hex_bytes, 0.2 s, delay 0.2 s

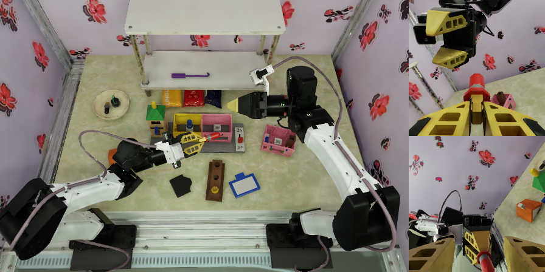R 74 619 439, -99 11 7, 13 83 54, 40. L -11 683 370, 95 -15 28, 32 45 -83, 10. Camera 952, 0 87 49, 100 0 0

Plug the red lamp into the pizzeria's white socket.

7957D081E7E67FF7FE92E80C7FD7FB80580D807FFF
